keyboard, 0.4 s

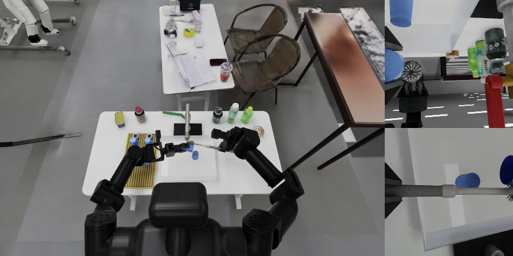R 185 1120 502, -32 95 5, 12 -2 99, 15. L -18 1099 498, 95 16 25, 17 -98 -2, 39. Camera 1252, 1 87 49, 100 -1 0

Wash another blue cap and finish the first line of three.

R> a3 w1 x15 L> r1 w1 x17
